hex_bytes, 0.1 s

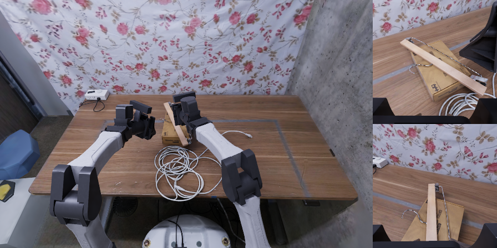R -36 653 683, -31 39 87, 94 1 33, 46. L -176 663 601, 43 53 73, 86 0 -51, 39. Camera 837, -1 71 70, 100 2 0

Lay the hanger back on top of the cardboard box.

80C8147C37FC8018085F780080080080080080078B
